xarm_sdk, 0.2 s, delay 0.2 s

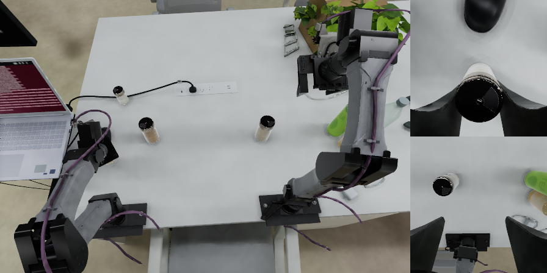R 275 -355 302, 46 0 -89, 0 -100 0, 87. L 210 358 54, 50 29 -82, 46 -89 -3, 43. Camera -149 -9 853, 47 -1 -88, -6 -100 -2
right.set_servo_cartesian([274.8, -354.6, 302.0, 179.8, -27.2, 0.0])
right.set_gripper_position(850)
left.set_servo_cartesian([210.3, 357.6, 54.1, -178.1, -35.4, 26.4])
left.set_gripper_position(419)

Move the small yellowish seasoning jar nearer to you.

left.set_servo_cartesian([219.7, 288.8, 85.9, -179.9, -38.9, 9.8])
left.set_gripper_position(0)
